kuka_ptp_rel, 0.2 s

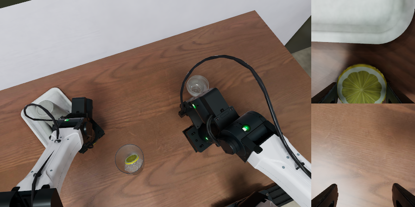R joints 14 73 59 -56 -1 -1, 270 -186 167, 34 9 -94, 25 -97 0, 57. L joints -18 123 84 -42 -9 -42, 418 149 15, 19 11 -97, 42 -91 -2, 50. Camera 155 -14 760, 38 -14 -91, -37 -93 0

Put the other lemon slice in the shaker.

R: PTP_REL {A1 -1.06, A2 1.42, A3 0.74, A4 0.94, A5 -0.08, A6 -0.57}
R: GRIP(51.6)
L: PTP_REL {A1 -0.51, A2 -3.03, A3 -0.46, A4 -2.42, A5 -0.02, A6 0.04}
L: GRIP(47.2)
